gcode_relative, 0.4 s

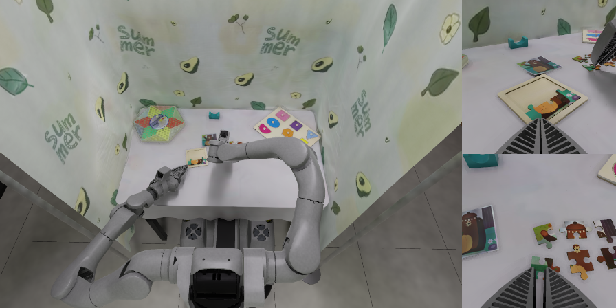R 609 1 32, 55 -9 -83, -16 -99 0, 10. L 520 202 19, 78 -46 -42, -50 -86 0, 0. Camera -153 -44 1177, 55 2 -84, 2 -100 -1

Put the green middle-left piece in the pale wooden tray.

T1 G91 G1 X5.4 Y-0.8 Z-4.7 A0.0 B0.0 C0.0 S32.8
